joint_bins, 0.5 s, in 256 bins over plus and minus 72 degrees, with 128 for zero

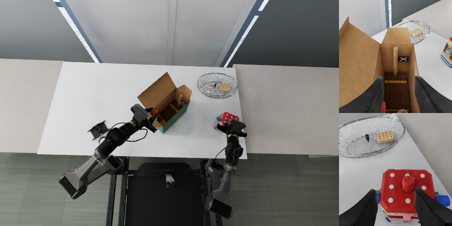R joints -20 48 -31 11 27 -12, 252 -379 228, 77 -23 -59, -29 -96 -1, 43. L joints -43 60 -61 -4 32 1, 253 66 363, 66 -60 -46, -68 -74 0, 38. Camera 0 0 1108, 32 -2 -95, 3 -100 3

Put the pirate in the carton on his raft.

125 134 131 132 118 123 114 129 120 128 128 135 127 98
